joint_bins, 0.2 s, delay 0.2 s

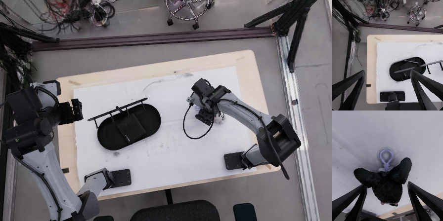R joints 31 97 58 -54 1 -19, 231 -173 38, -3 -5 -100, 77 -63 1, 86. L joints 13 77 98 -84 7 10, 273 352 308, 46 -1 -89, 1 -100 2, 98. Camera 74 40 1040, 19 -3 -98, -15 -99 0

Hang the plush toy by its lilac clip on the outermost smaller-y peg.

128 128 128 128 128 127 223 128 128 128 128 128 128 255
